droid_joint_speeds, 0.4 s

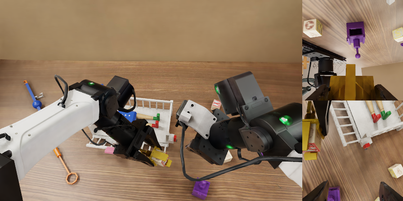R joints 26 72 68 -56 -15 -36, 257 -80 221, 32 43 -84, 89 -45 11, 49. L joints -23 97 73 -63 46 -87, 240 21 157, -25 -68 -69, 91 -41 7, 39. Camera 7 -5 703, 60 6 -80, 5 -100 -4

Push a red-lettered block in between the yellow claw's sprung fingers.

[0.00, 0.00, 0.00, 0.00, 0.00, 0.00, 0.45, 0.13, -0.23, -0.27, -0.13, -0.21, 0.33, 0.70]
